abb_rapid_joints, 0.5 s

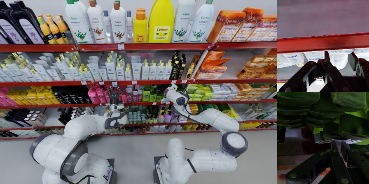R joints 80 -63 -80 -135 -116 160 58, 619 -259 509, 87 26 -41, -28 96 2, 14. L joints -19 -17 -3 -160 165 86 -164, 522 145 639, 77 -4 63, -1 100 9, 40. Camera -129 -18 1276, 66 -4 -75, -4 -100 1
T_ROB_R: MoveAbsJ [80.4,-62.7,-80.3,-135.1,-116.2,159.9,58.3], vmax, fine, tool0;
T_ROB_R: g_MoveTo 13.7;
T_ROB_L: MoveAbsJ [-19.0,-16.7,-3.0,-160.3,164.6,85.7,-164.4], vmax, fine, tool0;
T_ROB_L: g_MoveTo 39.9;

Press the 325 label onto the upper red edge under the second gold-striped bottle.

T_ROB_R: MoveAbsJ [78.7,-61.2,-80.5,-134.9,-113.0,160.7,54.7], vmax, fine, tool0;
T_ROB_R: g_MoveTo 14.0;
T_ROB_L: MoveAbsJ [-16.7,-12.6,-4.8,-157.2,165.4,85.0,-165.4], vmax, fine, tool0;
T_ROB_L: g_MoveTo 28.2;
